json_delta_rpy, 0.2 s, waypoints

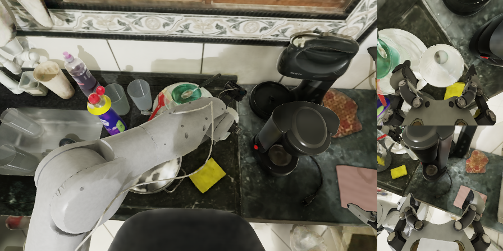R 253 -456 252, 77 29 -57, 34 -94 -1, 121. L 507 -125 117, 40 -29 -87, -59 -81 0, 116. Camera 186 -9 804, 40 2 -92, 4 -100 0

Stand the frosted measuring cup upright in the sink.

{"left": {"position": {"x": 0.8, "y": -1.0, "z": 1.3}, "rotation": {"roll": -0.4, "pitch": 0.1, "yaw": -0.2}, "grip": 0.88}}
